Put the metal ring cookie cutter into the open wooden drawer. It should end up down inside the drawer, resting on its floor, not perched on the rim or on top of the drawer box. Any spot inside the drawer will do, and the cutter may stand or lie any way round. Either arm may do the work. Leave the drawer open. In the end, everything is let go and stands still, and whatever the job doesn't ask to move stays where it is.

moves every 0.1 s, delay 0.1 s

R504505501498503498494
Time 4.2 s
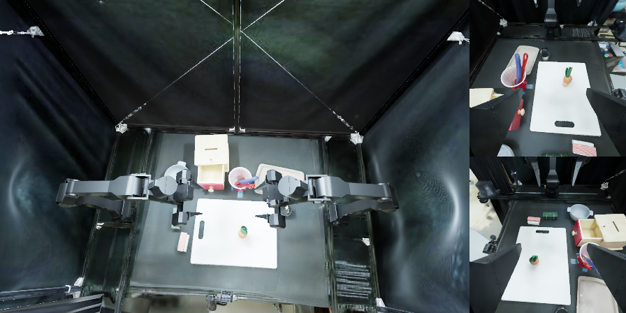C568 R516736303423564498498501600087 L470743306577563500501500400085

R507510501496505496500
R510512500495506495500
R509510502496506496500
R509510502496506496495
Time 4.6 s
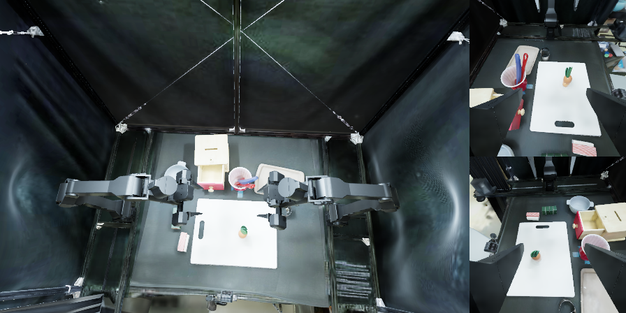C568 R519739303426567499503505600081 L470743306577563500501500400085

R509511501495506495495
R510511501495507494500
R509510501496507495500
R509511502496507495495
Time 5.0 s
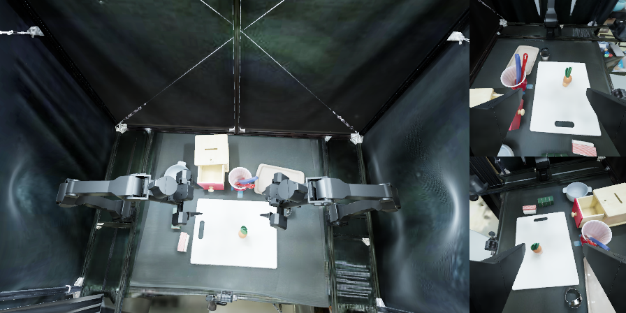C568 R523744303432573501514512598076 L470743306577563500501500400085

R509511501496507496495
R510511501496507496500
R509511501496507495500
R509510501496507495494
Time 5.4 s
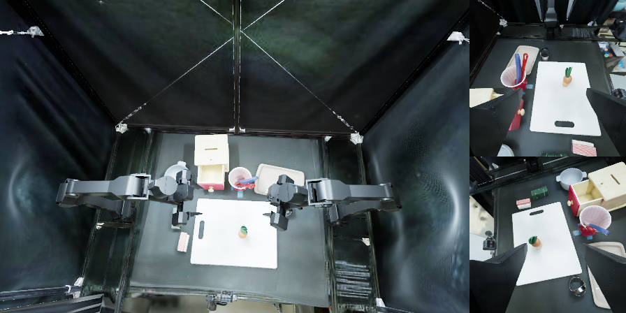C568 R527748304437577504524515596071 L470743306577563500501500400085

R510511501497508495494
R510512501497508495500
R510512501497508495500
R510511501497508496494
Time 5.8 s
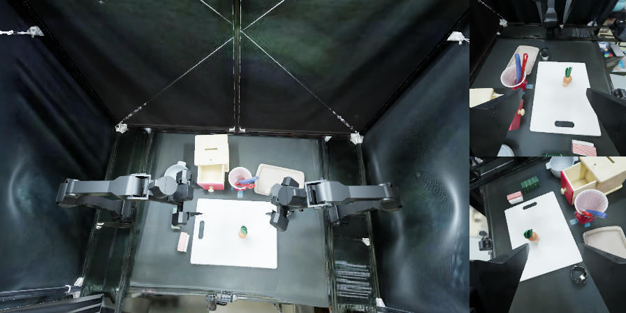C568 R530752304442581506534517592067 L470743306577563500501500400085

R510511501497508496494
R510512501497507496500
R510512502498507495500
R507507501499505497500
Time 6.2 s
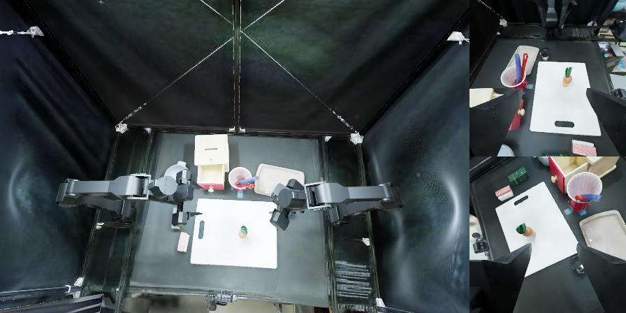C568 R534757305448585509546518587060 L470743306577563500501500400085

R506507500499505497495
R508510501498507497495
R509512501498508496500
R510512501498508496500
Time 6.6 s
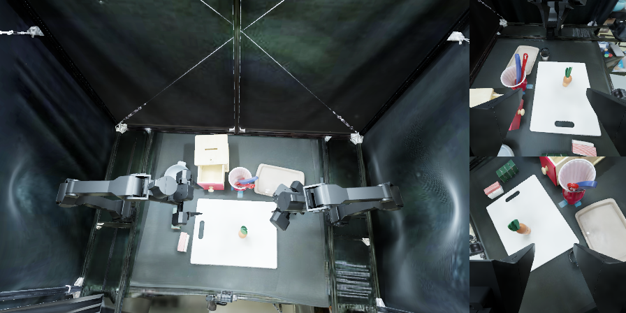C568 R538761305454588512555517582053 L470743306577563500501500400085

R507508501499505497500
R507508501499505497494
R508510501499507497494
R509512502500508496500
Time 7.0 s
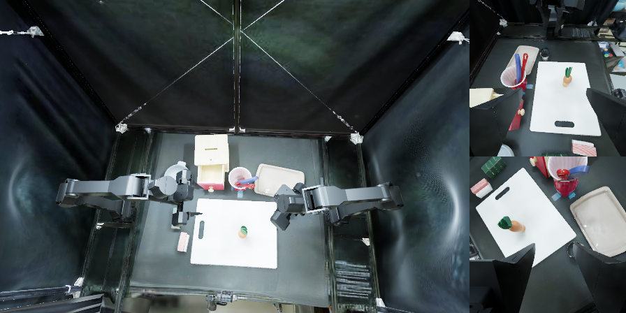C568 R541765305460590514562516577048 L470743306577563500501500400085

R509512502500508497500
R507509501499506497500
R507509501499506497494
R508510502500507497494
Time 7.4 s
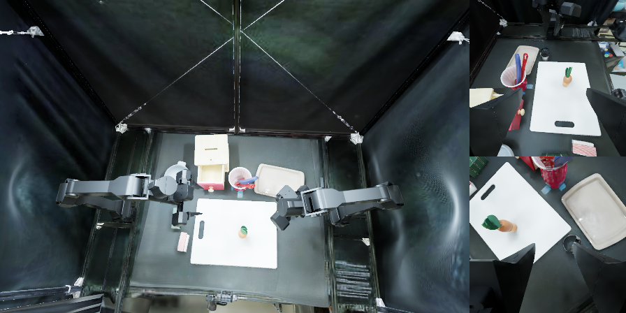C568 R544769306465592517570513570050 L470743306577563500501500400085

R509513501500507497500
R509513501500508497500
R508510501500507497500
R507510502501506497500
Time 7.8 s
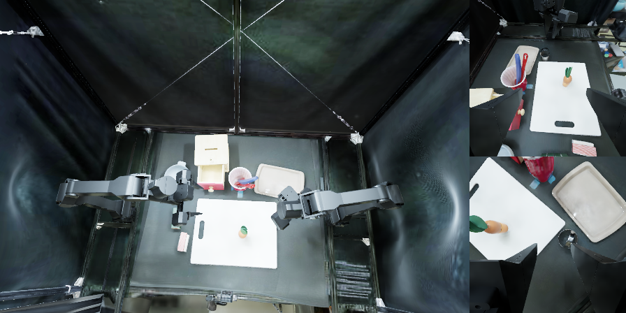C568 R548774306472594520578510562044 L470743306577563500501500400085

R506510502501506498500
R506511502501506498500
R505510501501506498500
R504508501501505499500
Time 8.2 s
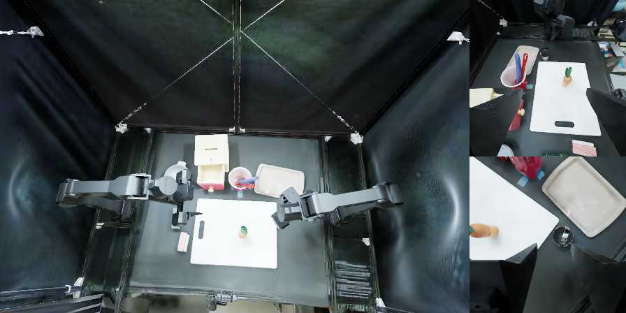C568 R550778307477594524583506555044 L470743306577563500501500400085

R504507501500505499500
R504506501500504499500
R502506501501504499500
R502506502501503499500
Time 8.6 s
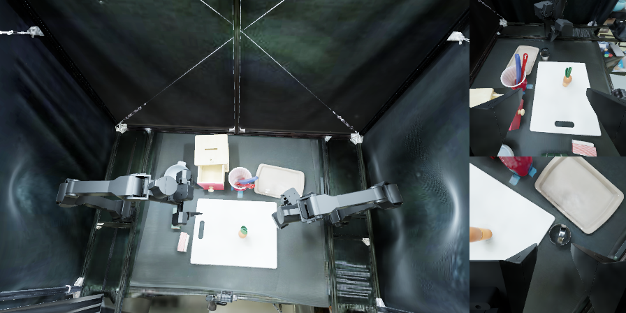C568 R552780307480594526586505551044 L470743306577563500501500400085

R501505502501503499500
R501505502
R501505501500502499500
R501505501500502499500
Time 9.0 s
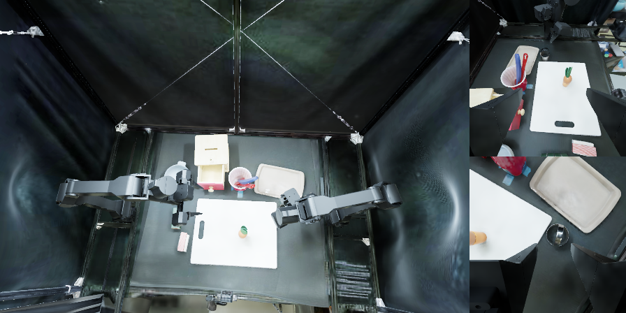C568 R553783308482594528588503547044 L470743306577563500501500400085

R501504501501502500500
R501504501501503500500
R501504501
R501505501500502499500
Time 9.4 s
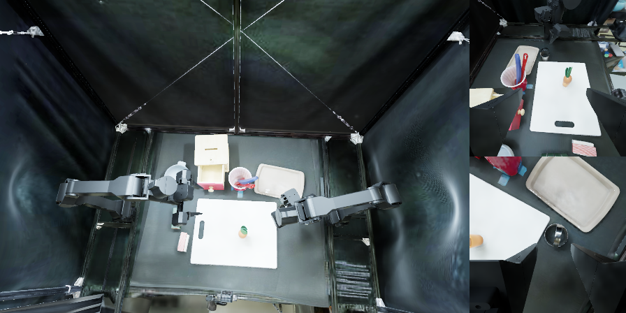C568 R553784309484594529590502545044 L470743306577563500501500400085

R500505501500502499500
R501504501501503499500
R501504501
R501504501500502500500
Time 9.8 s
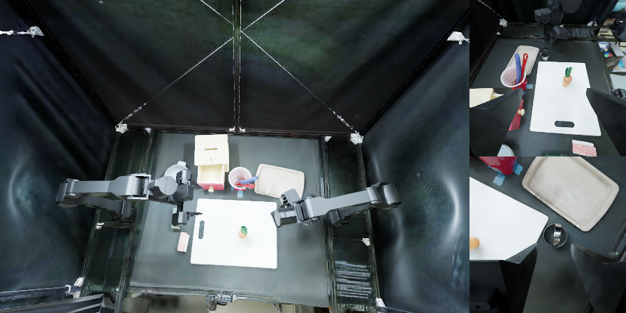C568 R553786309485594530591501542044 L470743306577563500501500400085

R500503501
hold
hold
hold
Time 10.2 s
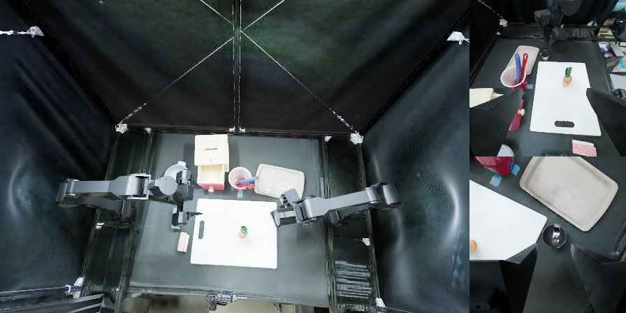C568 R554787309486594530592500540044 L470743306577563500501500400085

hold
R500504502500502500500
R501508504500503500500
R501510504500504500500
R500509504501504500500
R500509504500503500500
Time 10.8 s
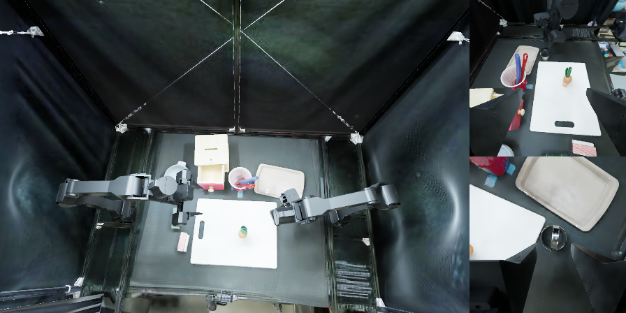C568 R554790311488594531593500536044 L470743306577563500501500400085

R500507504500503500500
R500506503
R500506502500502500500
R500506502500503500500
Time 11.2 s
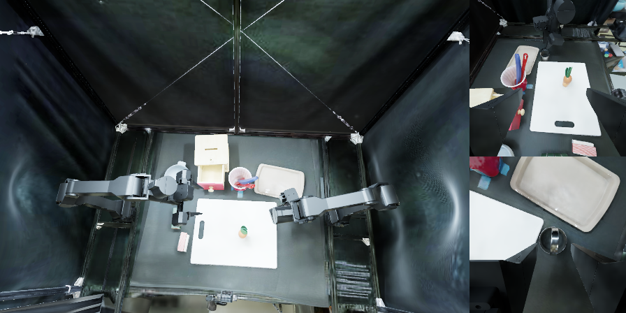C568 R554793312489594531594500533044 L470743306577563500501500400085

R500505502
R500505502500502500500
R499504502
R499504502500502500500
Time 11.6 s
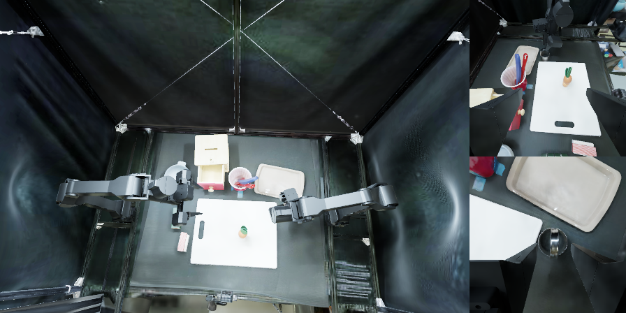C568 R554795312490594532595500530044 L470743306577563500501500400085

R500504502
R500505502500502499500
R500503501
R500502501
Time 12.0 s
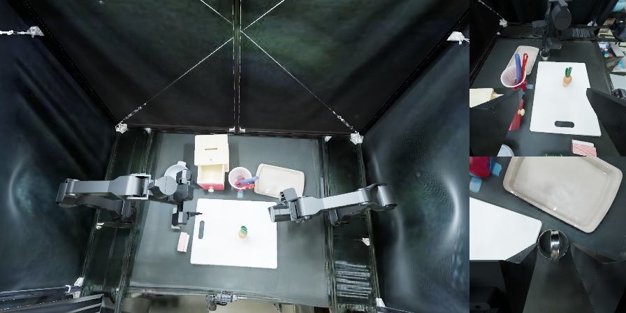C568 R554797313491594532596500528044 L470743306577563500501500400085

R499503501500501501500
R499504502
R500505502500502500500
R500505502
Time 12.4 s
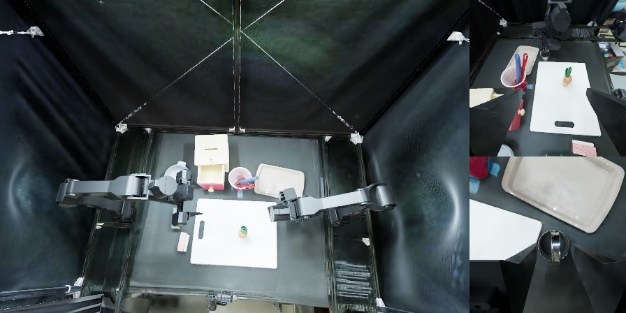C568 R553798314491594532596501526044 L470743306577563500501500400085

R500503501
R499500500501500500460
R500500500501500500460
R500500500500500500471
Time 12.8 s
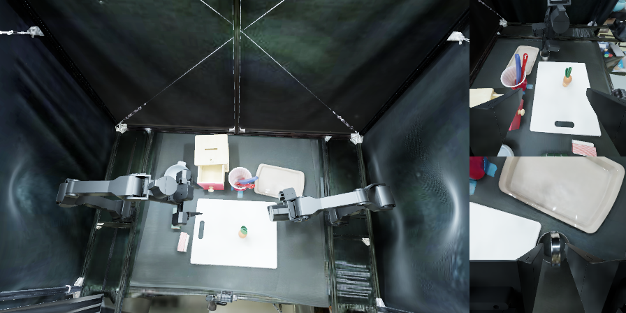C568 R553799314492594532597500525020 L470743306577563500501500400085

R500500500500500500490
R500500500500500500490
R500500500500500500490
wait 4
R497495499 L494500500
R494490499499498500490 L488500500
R492487499 L486501501
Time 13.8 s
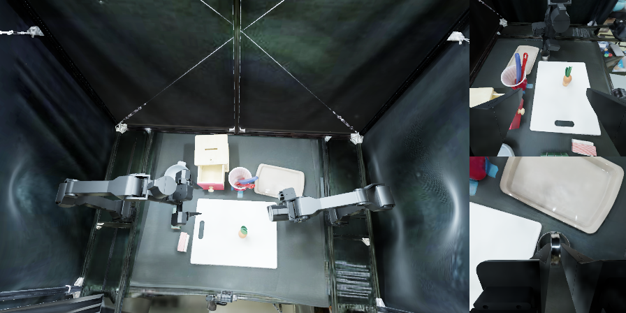C568 R553798314491594532597500525010 L469743306577564500500500400085

R492487498499498500490 L486500500
R492487498500497500490 L486500500
R494491499 L490500500
R493493498499497501490 L492500500
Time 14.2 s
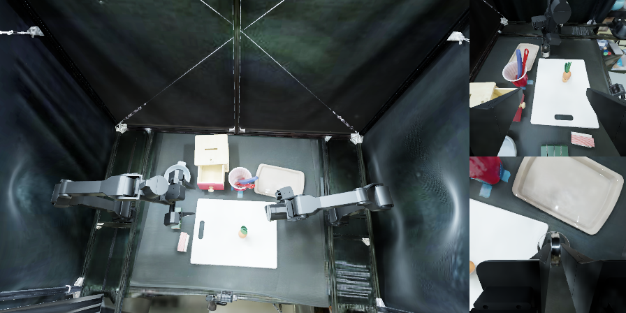C568 R550793313490594531596500528010 L463743306577563500500500400085

R490491499499496501490 L491501500
R488490499499495501490 L489500500
R488490498499495501490 L489500501
R489490498499495500490 L490501501
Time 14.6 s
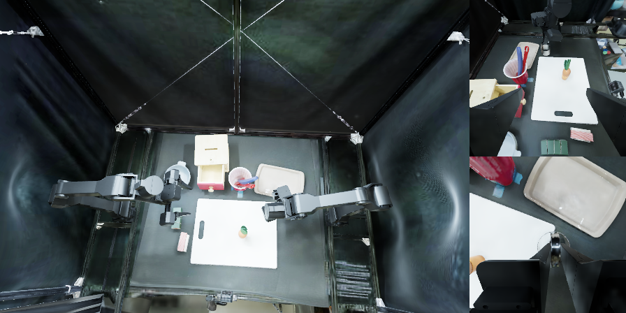C568 R546789313487595530594502533010 L459743306577563500500500400085

R488490498499495501490 L490500500
R488490499499495501490 L490500500
R491492499499496501490 L492500500
R491493499499496500490 L496499501
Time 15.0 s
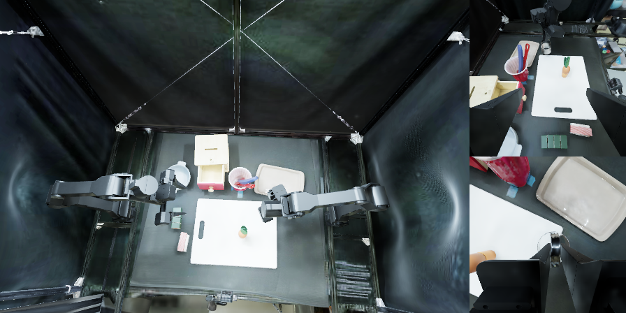C568 R541786312485595527592503539010 L456743306577563500500500400085

R490493499499496500490
R487491499499495501490
R487491499499495502490
R487491500500495501490
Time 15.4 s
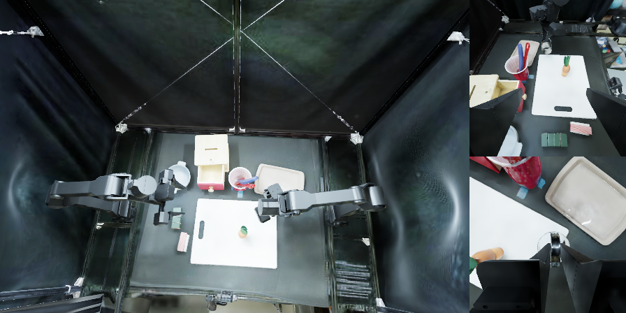C568 R538783312483595525590504544010 L455743306577563500501500400085

R487491500500495501490
R487491499499495501490
R490493499499496501490
R490494500499496501490
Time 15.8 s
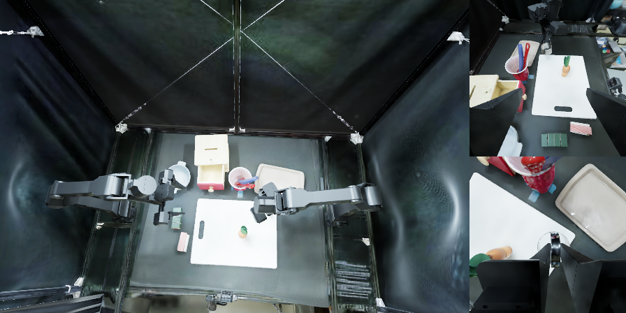C568 R532780312480595523586506550010 L455743306577563500501500400085

R488493501500496501490
R487492501500495502490
R487492501500495502490
R487492501500495501490
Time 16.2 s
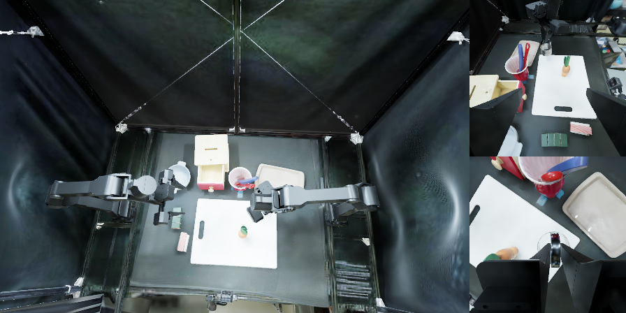C568 R528777312477595522584508554010 L455743306577563500501500400085

R486492501499495501490
R487493501499495501490
R490494501500496501490
R490495501500497501490
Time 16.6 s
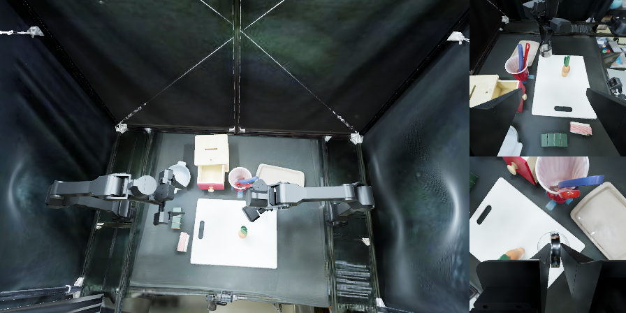C568 R522774313474595519579510561010 L455743306577563500501500400085

R488494502500496502490
R486493503500495502490
R486493503501495502490
R486494503501496502490
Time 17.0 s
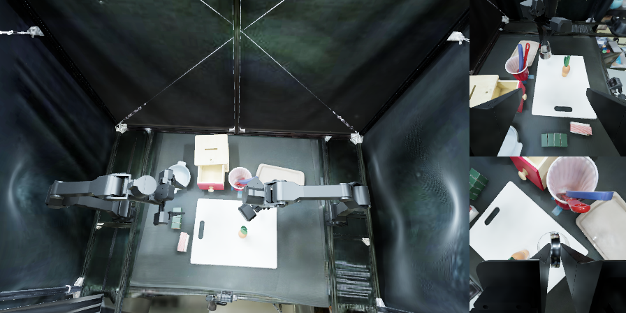C568 R517772314471594518575511565010 L455743306577563500501500400085

R487494503500496501490
R486493503500496502490
R489495503500496501490
R489496503501496501490
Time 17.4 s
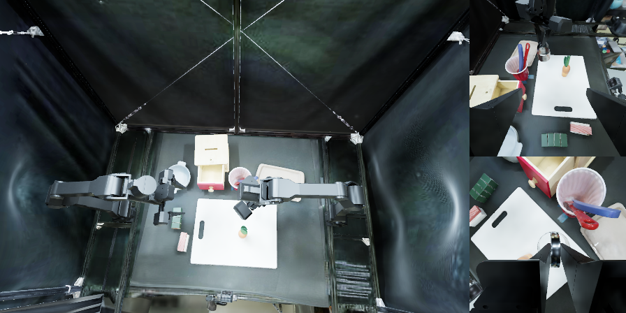C568 R512770315468593516571512569010 L455743306577563500501500400085

R488495505501496502490
R487495506501496502490
R486495505500496502490
R486495505501496502490
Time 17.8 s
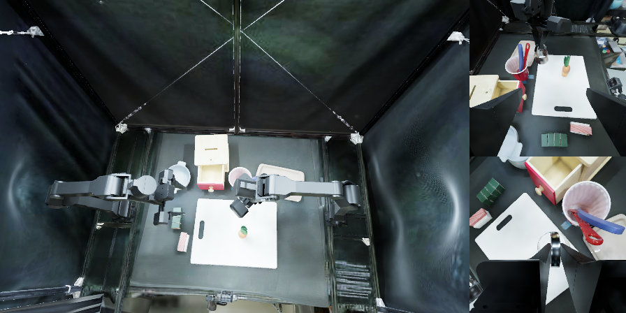C568 R507768317465592516567513573010 L455743306577563500501500400085

R487496506501496502490
R487495505501496502490
R490496504500497501490
R490496504501496502490
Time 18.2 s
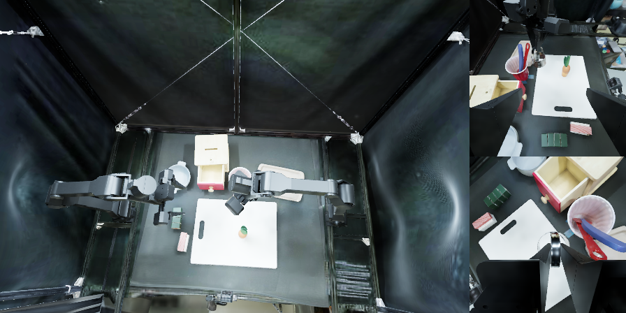C568 R502767319462591515563514576010 L455743306577563500501500400085

R489497507501496502490
R487497508501496502490
R487497508501496502490
R487497508502496502490
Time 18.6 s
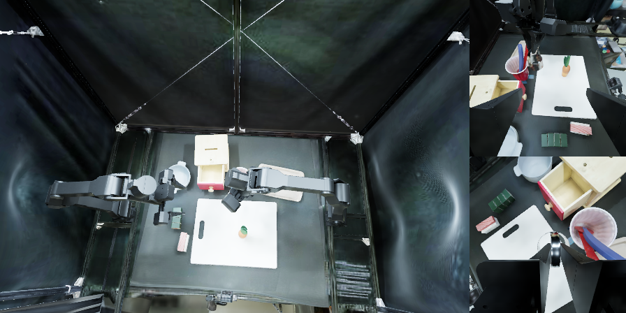C568 R498766322460590514559514580010 L455743306577563500501500400085

R487497507502496502490
R487497508501496502490
R490497506501497502490
R491498506501497502490
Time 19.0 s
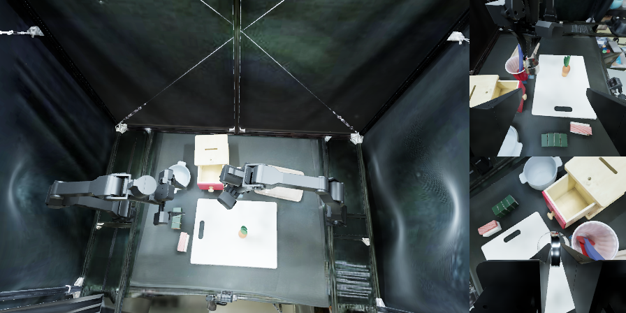C568 R493766324457589513555514583010 L455743306577563500501500400085

R490499508502497502490
R488499509502496502490
R488499511502496502490
R488498510502496503490
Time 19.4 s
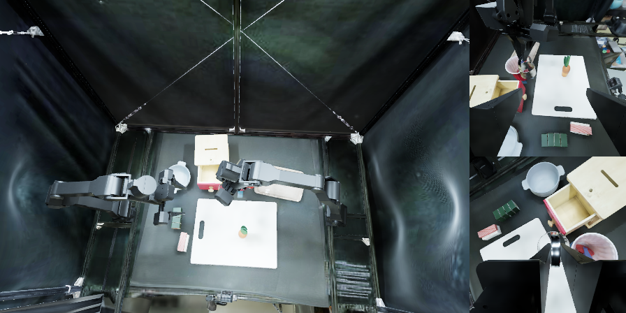C568 R489765328454588513550514586010 L455743306577563500501500400085

R489499509502496502490
R489499509502496502490
R491499508501498502490
R492500508502497502490
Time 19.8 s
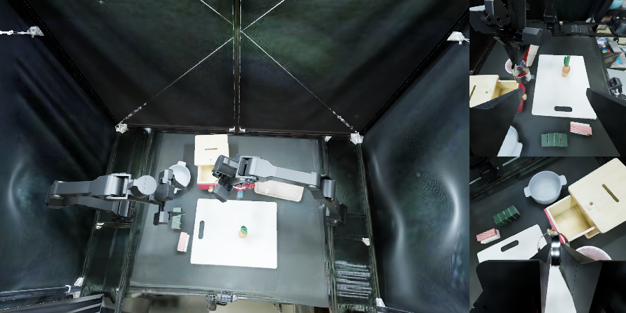C568 R484765332451586513545513588010 L455743306577563500501500400085

R491500509503497502490
R490500511503496502490
R489500511502496502490
R490500512503496503490
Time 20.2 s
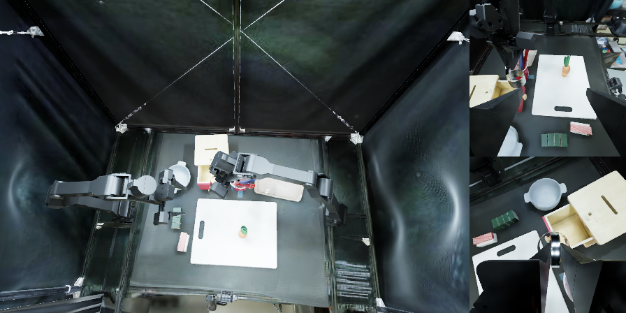C568 R481766336448584513541511591010 L455743306577563500501500400085

R490500511503497503490
R491501509502497502490
R492500509502497501490
R493500508
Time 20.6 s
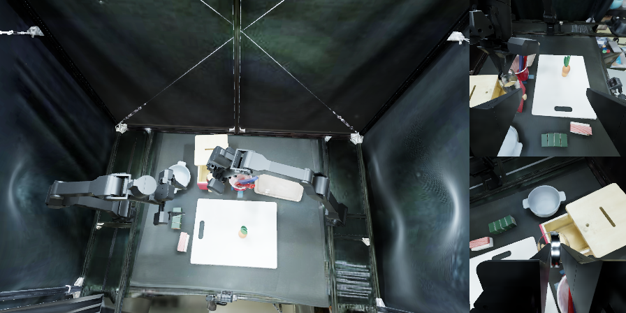C568 R477766340445583513537510592010 L455743306577563500501500400085

R494500508
R495501506
R496501506501500501490
R495501505
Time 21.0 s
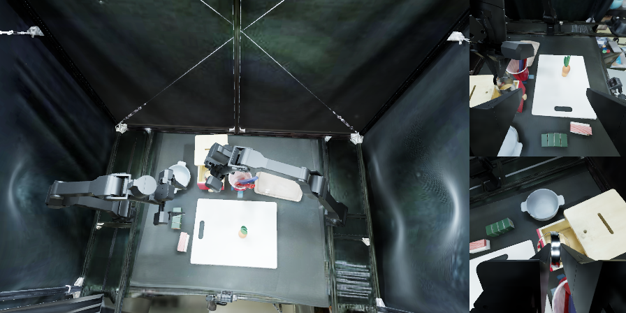C568 R475767343445582513535509593010 L455743306577563500501500400085

R496501505
R496499505
R497500504
R497500504
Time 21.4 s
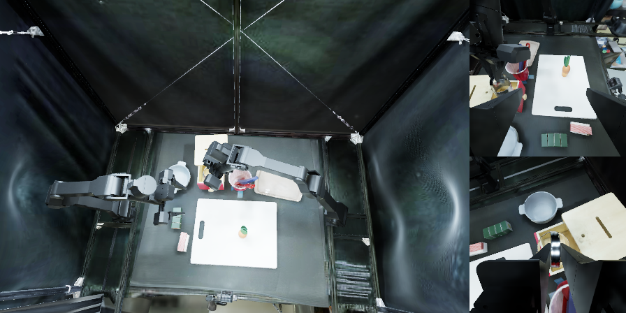C568 R473767345444582514536509593010 L455743306577563500501500400085

R497501503
R498501503501500501490
R497499504
R497500504
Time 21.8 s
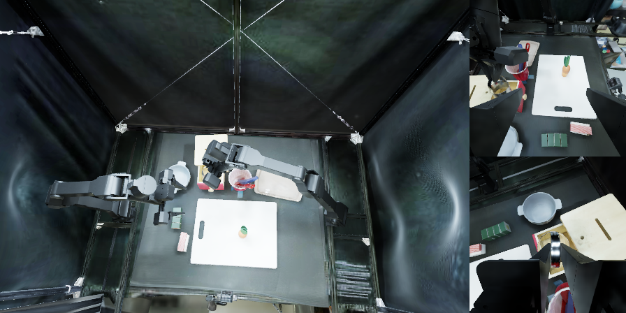C568 R472768346443581514535508593010 L455743306577563500501500400085

R497498504
R498501504
R497501503
R497500503
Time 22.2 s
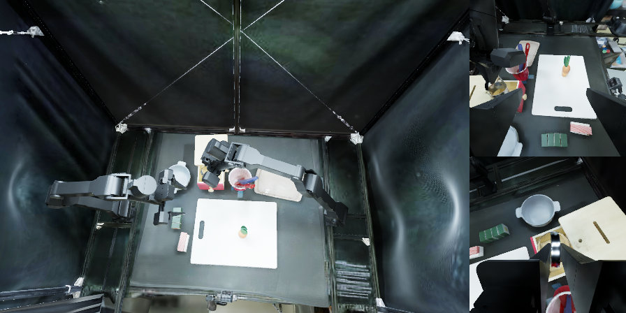C568 R471768348443581515536508593010 L455743306577563500501500400085

R498499503
hold
hold
hold
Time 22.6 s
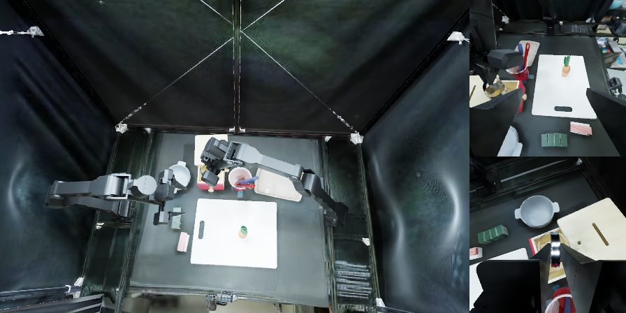C568 R470768349443581515536508593010 L455743306577563500501500400085

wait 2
R500506499501499500490
R500512499
R501516499500499499490
R501515500
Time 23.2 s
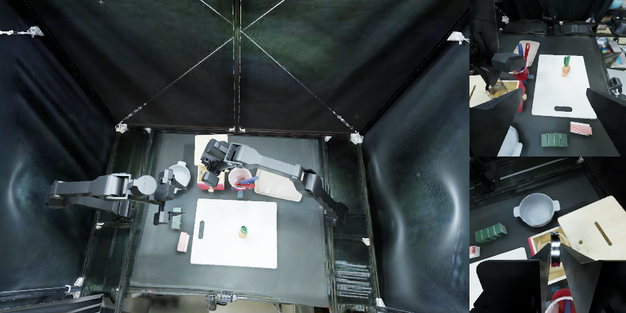C568 R470772349443581514534507594010 L455743306577563500501500400085

R501514500
R500514500
R499515501
R499514501
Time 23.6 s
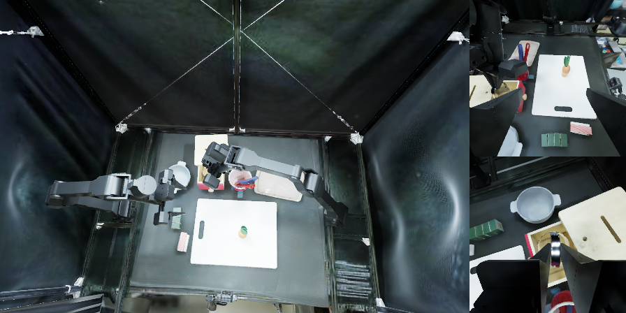C568 R471777349443581514534508594010 L455743306577563500501500400085

R500513500
R500508500
R500508499
R500508500
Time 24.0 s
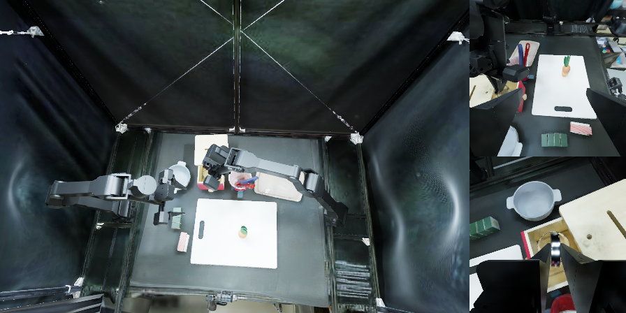C568 R471782349443581514534508594010 L455743306577563500501500400085

R500510500
R500508500
R500508500
R500508500
